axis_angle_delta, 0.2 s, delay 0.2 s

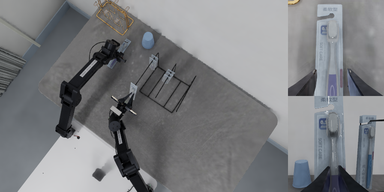R 410 102 192, 97 -1 24, -1 -100 1, 10. L 586 348 36, 52 1 -85, 3 -100 0, 36. Camera 365 -20 1214, 8 6 -100, 59 -81 -1

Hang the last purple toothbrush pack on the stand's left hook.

right position: 1.0 0.0 -0.8; rotation: -0.34 0.94 -0.09 0.3; gripper: 0.0
left position: 0.4 0.0 -2.2; rotation: 0.24 -0.97 0.02 0.1; gripper: 3.6
